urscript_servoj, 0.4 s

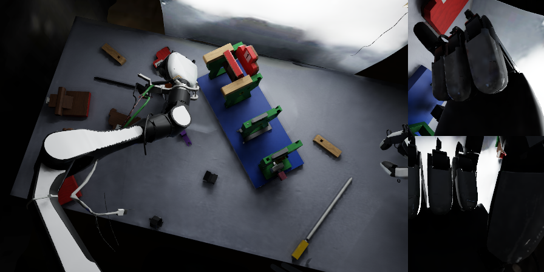R joints -84 -45 88 1 73 -7, 446 -356 143, -11 77 -63, -95 -27 -16, 26, tips 44 100 71, 47 47 76, 26 78 11, 41 75 -2, 54 74 -18. L joints 34 -80 80 95 48 -22, 536 247 33, 5 -2 -100, 100 -1 5, 27, tips 39 -98 75, 40 -44 78, 23 -72 15, 36 -75 1, 52 -72 -12. Camera 174 47 985, 24 6 -97, 25 -97 0
servoj([-1.4713, -0.7925, 1.5322, 0.0212, 1.2707, -0.1220]) # right
rq_move(184) # right
set_thumb([0.044, 0.100, 0.071]) # right
set_index([0.047, 0.047, 0.076]) # right
set_middle([0.026, 0.078, 0.011]) # right
set_ring([0.041, 0.075, -0.002]) # right
set_little([0.054, 0.074, -0.018]) # right
servoj([0.5910, -1.3878, 1.4034, 1.6586, 0.8456, -0.3782]) # left
rq_move(181) # left
set_thumb([0.039, -0.098, 0.075]) # left
set_index([0.040, -0.044, 0.078]) # left
set_middle([0.023, -0.072, 0.015]) # left
set_ring([0.036, -0.075, 0.001]) # left
set_little([0.052, -0.072, -0.012]) # left

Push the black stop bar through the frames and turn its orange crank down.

rq_move(170) # right
set_thumb([0.044, 0.099, 0.070]) # right
servoj([0.6174, -1.4374, 1.4688, 1.6851, 0.8341, -0.4183]) # left
rq_move(165) # left
set_thumb([0.039, -0.097, 0.075]) # left
